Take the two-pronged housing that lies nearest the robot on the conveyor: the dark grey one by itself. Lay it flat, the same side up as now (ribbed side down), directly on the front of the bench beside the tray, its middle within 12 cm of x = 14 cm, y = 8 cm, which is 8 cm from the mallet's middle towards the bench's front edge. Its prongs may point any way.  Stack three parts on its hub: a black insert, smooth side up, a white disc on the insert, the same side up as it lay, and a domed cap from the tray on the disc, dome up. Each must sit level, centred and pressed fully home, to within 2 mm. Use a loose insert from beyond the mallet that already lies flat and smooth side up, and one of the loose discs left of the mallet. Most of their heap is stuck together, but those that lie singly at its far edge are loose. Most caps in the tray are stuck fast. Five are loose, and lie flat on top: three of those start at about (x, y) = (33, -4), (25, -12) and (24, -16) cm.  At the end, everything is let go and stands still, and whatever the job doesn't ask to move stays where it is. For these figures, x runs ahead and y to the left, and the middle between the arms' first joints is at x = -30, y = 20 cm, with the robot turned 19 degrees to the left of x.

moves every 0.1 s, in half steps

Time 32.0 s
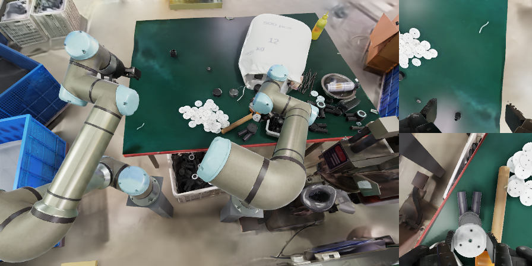C561 R578722392500600500441500581046 L426660404506587548400502508088

R506550511
R510596520
R510630520
R507636512
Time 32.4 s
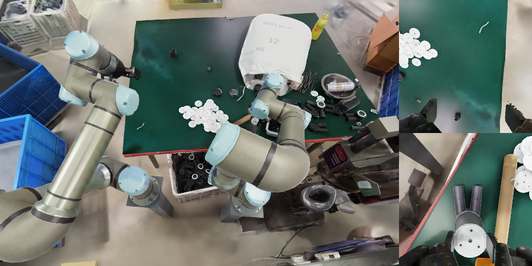C561 R579739395500600500441500581046 L426660404506587548400502508088

R501620502
R499580498
R499538498
R499510498
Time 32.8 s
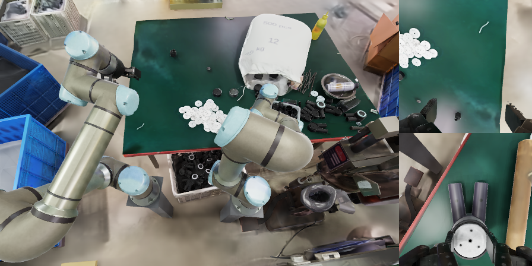C561 R579752395500600500441500581046 L426660404506587548400502508088

hold
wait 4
R499502498
R499504496
R499504496
